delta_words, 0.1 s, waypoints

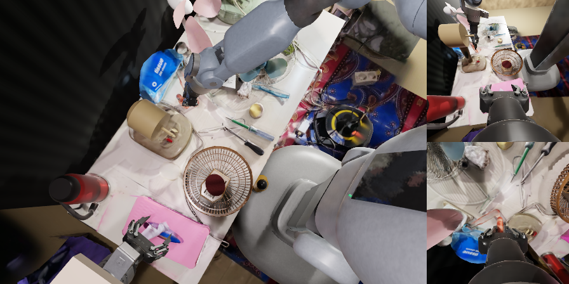R -101 1018 309, -34 94 -2, -4 -3 -100, 23. L -146 861 -91, 29 88 37, 79 0 -62, 74. Camera 1071, 0 99 16, 100 0 0

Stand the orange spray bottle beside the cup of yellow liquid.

R right 1 up 6 near 1 cw 1 close 7 L right 0 ccw 1 open 1
